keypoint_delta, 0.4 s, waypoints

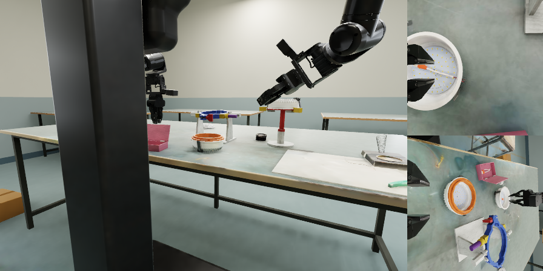R 216 7 735, -65 57 50, 62 0 79, 39. L -249 115 1074, -1 100 2, -47 1 -88, 20. Camera 212, 0 18 98, 100 0 0

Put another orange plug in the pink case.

R500500500497500496502500503 L457517536493499505505500485
